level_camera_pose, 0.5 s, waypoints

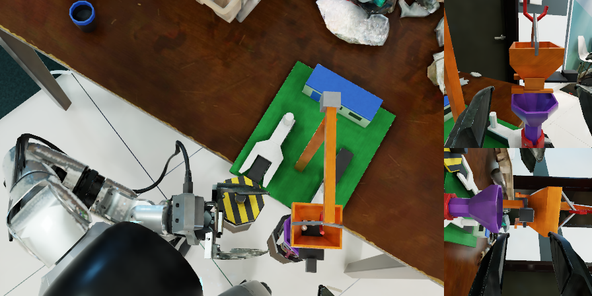R 143 815 -12, -32 -1 95, -2 -100 -1, 36. L 56 804 87, 97 -23 -5, -5 0 -100, 76. Camera 987, 0 97 24, 100 0 0
R536704247468499595498400499036 L514701272597477495495500400076

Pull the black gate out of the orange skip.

R535704246469500595500400500036 L514700271597475494494500400077
